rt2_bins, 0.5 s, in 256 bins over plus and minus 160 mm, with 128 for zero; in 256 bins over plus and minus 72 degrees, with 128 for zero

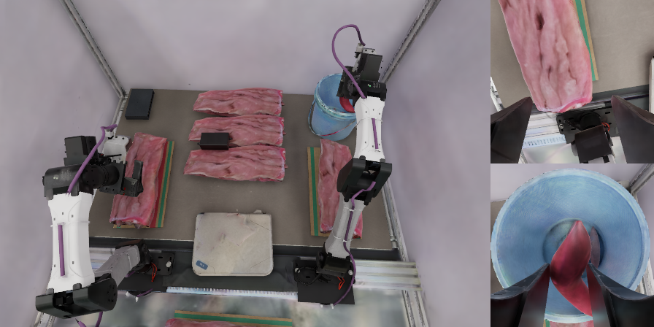R 587 -386 238, 78 -12 -61, -16 -99 -1, 42. L 192 327 231, 49 -8 -87, -16 -99 0, 91. Camera -110 -48 968, 47 2 -88, 4 -100 0

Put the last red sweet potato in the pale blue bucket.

0 145 125 56 130 140 128 255 128 128 128 128 128 128 2
